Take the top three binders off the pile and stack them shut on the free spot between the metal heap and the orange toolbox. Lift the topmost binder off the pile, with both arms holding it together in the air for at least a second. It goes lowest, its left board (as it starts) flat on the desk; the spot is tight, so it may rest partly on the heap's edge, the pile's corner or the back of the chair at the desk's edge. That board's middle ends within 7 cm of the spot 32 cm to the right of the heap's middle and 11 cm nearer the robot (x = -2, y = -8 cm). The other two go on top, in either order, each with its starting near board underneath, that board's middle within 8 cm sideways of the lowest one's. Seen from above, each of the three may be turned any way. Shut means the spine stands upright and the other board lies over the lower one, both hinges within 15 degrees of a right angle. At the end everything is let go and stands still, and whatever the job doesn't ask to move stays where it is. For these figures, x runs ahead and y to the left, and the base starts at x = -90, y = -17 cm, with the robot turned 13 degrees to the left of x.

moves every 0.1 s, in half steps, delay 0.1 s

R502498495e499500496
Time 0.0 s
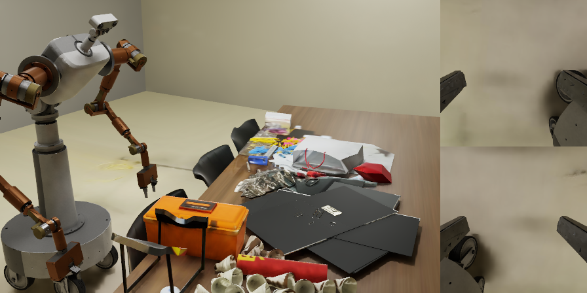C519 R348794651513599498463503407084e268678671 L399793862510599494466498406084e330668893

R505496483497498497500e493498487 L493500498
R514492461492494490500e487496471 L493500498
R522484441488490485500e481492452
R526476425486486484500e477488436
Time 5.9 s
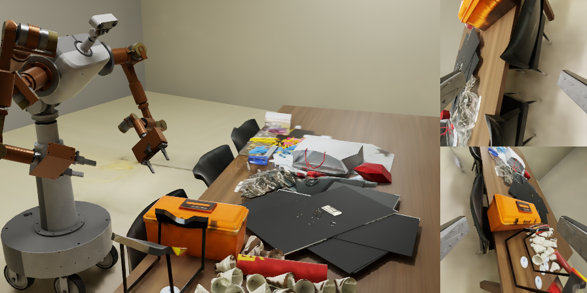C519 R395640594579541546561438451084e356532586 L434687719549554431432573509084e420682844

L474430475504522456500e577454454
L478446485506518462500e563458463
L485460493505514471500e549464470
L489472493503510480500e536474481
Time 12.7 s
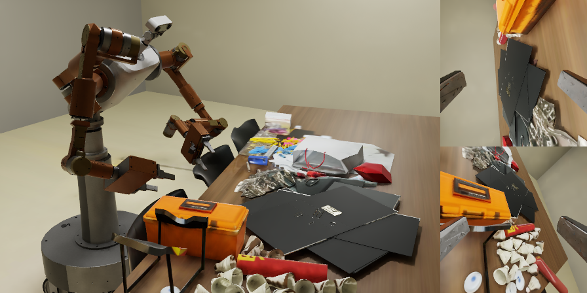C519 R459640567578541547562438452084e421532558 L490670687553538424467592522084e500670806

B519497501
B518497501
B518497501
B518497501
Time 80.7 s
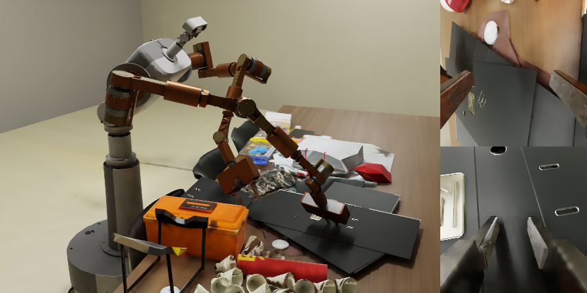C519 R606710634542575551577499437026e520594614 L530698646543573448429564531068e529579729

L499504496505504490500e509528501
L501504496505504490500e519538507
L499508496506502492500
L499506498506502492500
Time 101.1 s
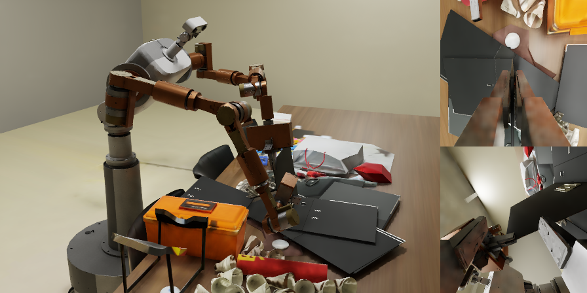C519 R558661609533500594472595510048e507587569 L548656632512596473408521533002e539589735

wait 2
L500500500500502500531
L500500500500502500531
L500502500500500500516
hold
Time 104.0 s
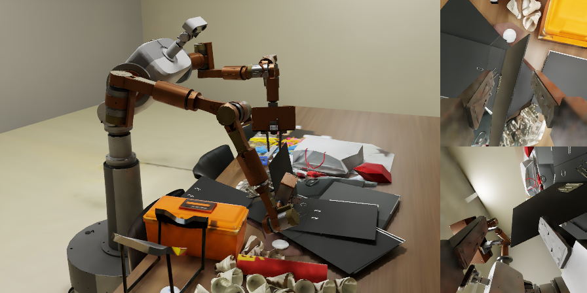C519 R558661609533500594472595510048e507587569 L550643645503595470400505507032e555583749

L507500515498490507500
L507500515499490509500
L507498523498484513500
L510500526496480514500
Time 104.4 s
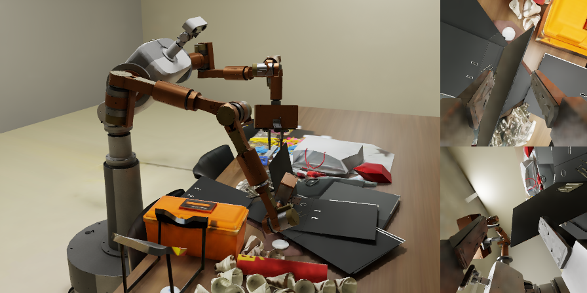C519 R558661609533500594472595510048e507587569 L551643649498595468400497496032e560584755

L507500515498488507500
L507500515498490507505
L507498523495484512505
L508500527496482514500
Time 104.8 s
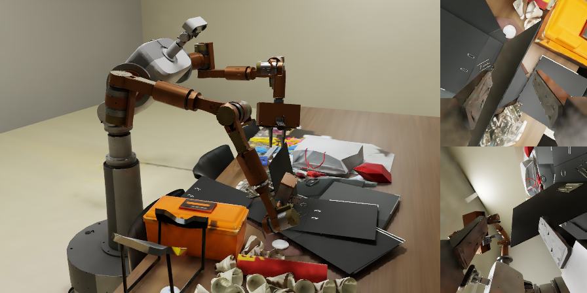C519 R558661609533500594472595510048e507587569 L553643653495594465402489485036e564586761

L507500517499488509500
L507500515498488507500
L509500522497484511500
L510500526496482514500
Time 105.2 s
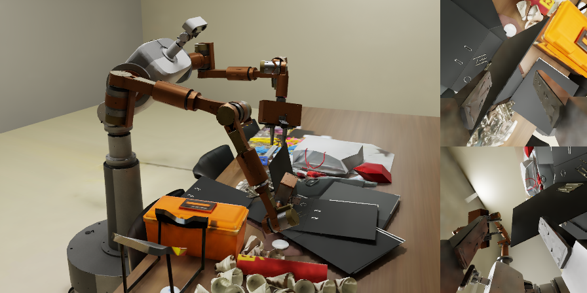C519 R558661609533500594472595510048e507587569 L554642657491592462405481475037e568588767

L507500515499488509500
L505500515498490507500
L507498521497484511500
L510498526496482514500
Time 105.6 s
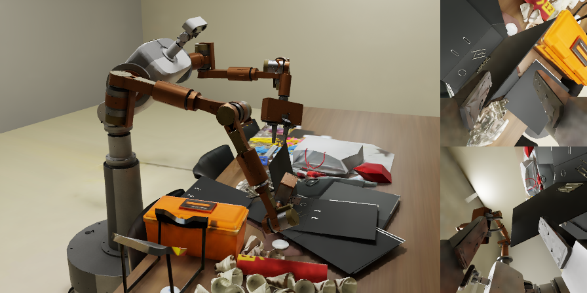C519 R558661609533500594472595510048e507587569 L556642661488591459410473465037e571590773

L505500515496490508500
L507502517498488507500
L507500523498482513500
L508498527496482514500
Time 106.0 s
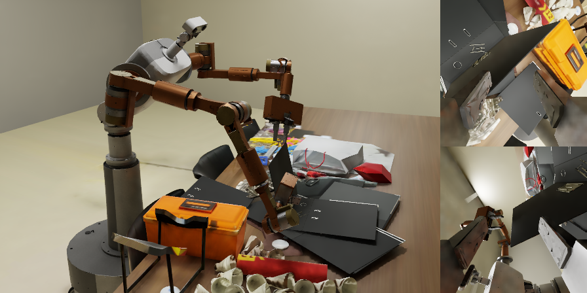C519 R558661609533500594472595510048e507587569 L557642666486589456417465456037e574592780

L509500514498490507500
L507500515498490507500e506520519
L507498523497482511500e508526533
L508500527496480514500
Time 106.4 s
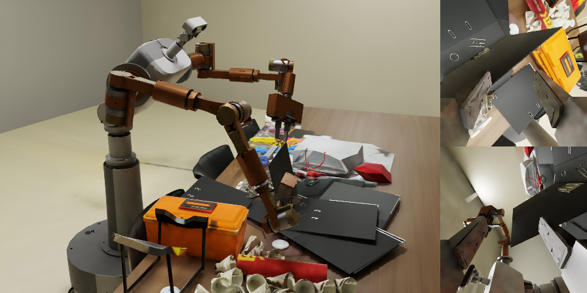C519 R558661609533500594472595510048e507587569 L559641670484586452426458448037e576595786

L507502515499490509500
L507502517499490509505
L507498523495484512505
L510498526495482512500
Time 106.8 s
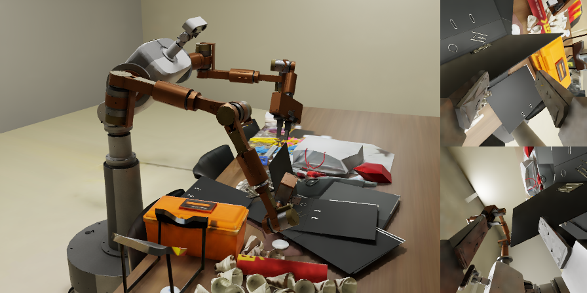C519 R558661609533500594472595510048e507587569 L560641674483584448436451441041e578599793

L507500515498488507500
L507502515499488509500
L509500522498484513500
L510500526496482514500
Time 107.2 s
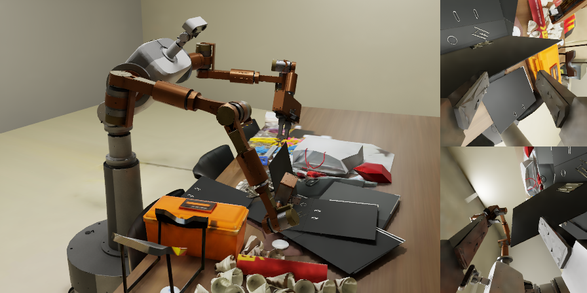C519 R558661609533500594472595510048e507587569 L562641678482581445447445436042e579601800

L507500515498488507500
L505500517498488507500
L507498523497484511500
L510500526496482514500
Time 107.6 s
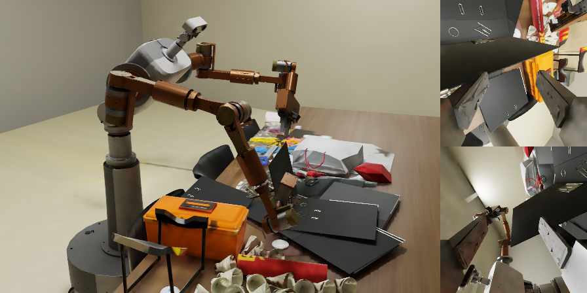C519 R558661609533500594472595510048e507587569 L563640682482579441459439432042e579604807

L507500515499488509500
L507500517498490507500
L509498522495484512500
L510500526496480514500
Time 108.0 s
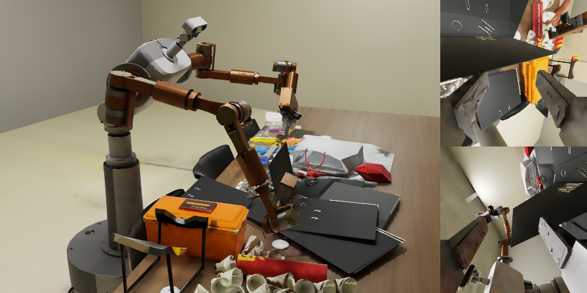C519 R558661609533500594472595510048e507587569 L565640687483576437472435430042e580606813

L507502517498488507500
L506508513497494509500
L509514514495492516500
L512520517495492518500
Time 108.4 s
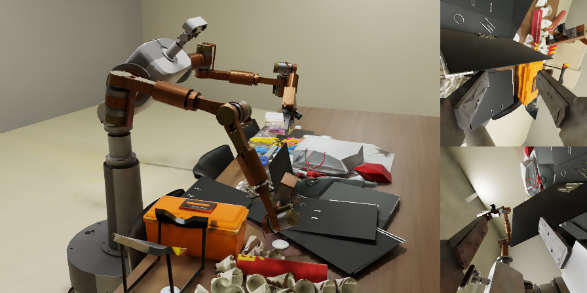C519 R558661609533500594472595510048e507587569 L566641690482572433484431429042e579609820

L509516514496494514500
L509516514496494514500
L509518516495492516500
L512520517493490517500
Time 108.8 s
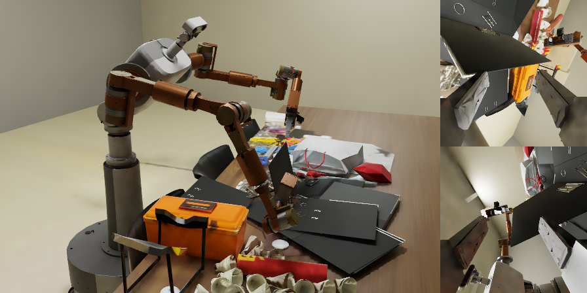C519 R558661609533500594472595510048e507587569 L568644693477567430496427431042e577615826

L509516514494494514500e488532523
L509516514496494514500
L509518516495492516500
L510520518493492519500
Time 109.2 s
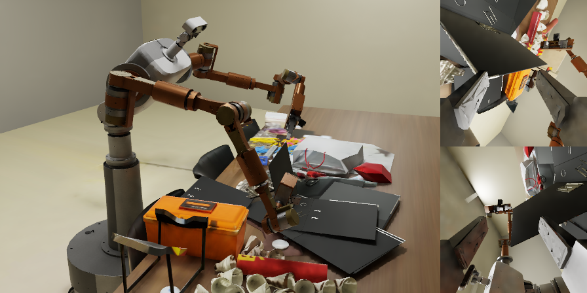C519 R558661609533500594472595510048e507587569 L570647696474561425508424435042e575621832

L509516514496492514500
L507516515496492514500
L509518516493492517500
L511520515493492519500
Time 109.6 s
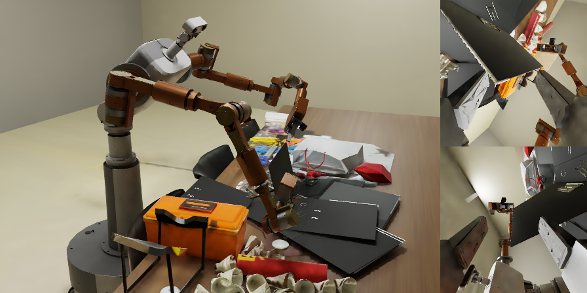C519 R558661609533500594472595510048e507587569 L572650700471554421521423439042e572625837

L509518514497494516500
L509516514496494514500
L509516516495492516500
L509520516493492519500
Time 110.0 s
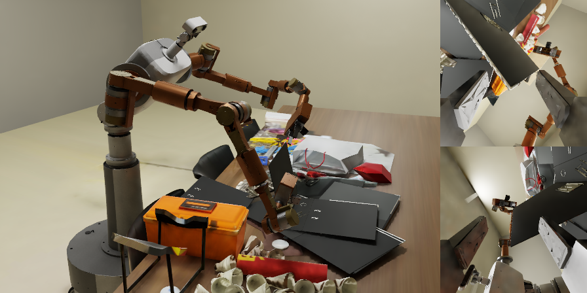C519 R558661609533500594472595510048e507587569 L574654703469548418533424444042e569630841

L508516512494494514500
L508518512496494514500
L509522514495492518500
L509524514494492521500
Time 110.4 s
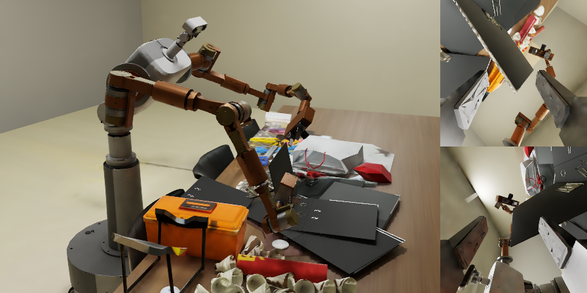C519 R558661609533500594472595510048e507587569 L577657705468540414545427449042e566635845

L505518509496496514500
L503520503498496513500
L500526500497496518500
L502528499496498520500
